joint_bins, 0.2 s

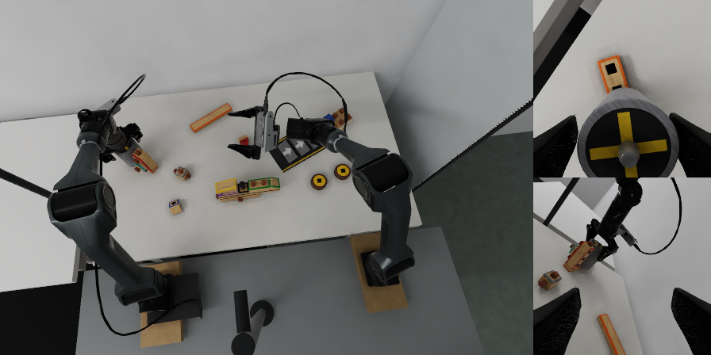R joints 18 120 -74 -66 -64 -2, 381 59 205, 27 96 -7, 71 -15 69, 88. L joints 7 112 -84 9 52 -34, 424 414 89, 20 16 -97, 63 -78 0, 88. Camera -46 -5 908, 37 -2 -93, -9 -100 -2

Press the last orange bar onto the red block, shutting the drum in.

128 128 128 128 128 128 239 127 118 118 125 148 134 238
